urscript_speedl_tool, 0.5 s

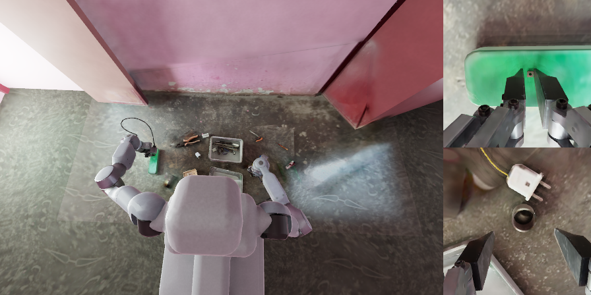R 223 1362 233, 0 100 0, 85 0 -53, 59. L -527 1385 384, 14 99 0, 0 0 -100, 10. Camera 1433, -1 95 30, 100 1 0

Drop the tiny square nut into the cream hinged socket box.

speedl(in_tool([0.000, 0.000, 0.000, 0.00, 0.00, 0.00]), a=5) # right
rq_move(110) # right
speedl(in_tool([0.002, 0.000, -0.019, 0.00, 0.00, 0.00]), a=5) # left
rq_move(255) # left
